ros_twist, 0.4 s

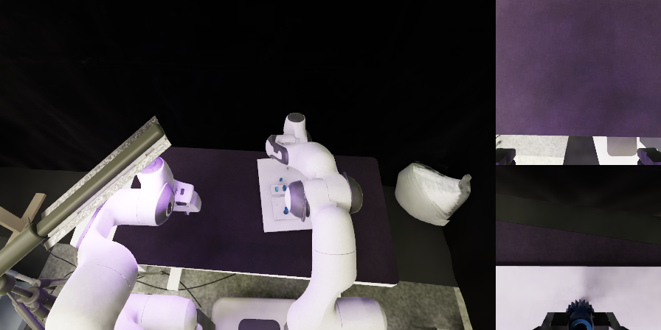R 734 -199 52, 1 0 -100, 8 -100 0, 14. L 328 243 305, 0 1 -100, -5 -100 -1, 78. Camera -102 -42 1215, 56 3 -83, 2 -100 -3

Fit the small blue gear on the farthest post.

right_twist: {linear: {x: 0.000, y: 0.001, z: 0.000}, angular: {x: 0.00, y: 0.00, z: 0.00}}
right_gripper: {position: 0.000}
left_twist: {linear: {x: 0.000, y: 0.000, z: 0.000}, angular: {x: 0.00, y: 0.00, z: 0.00}}
left_gripper: {position: 0.078}
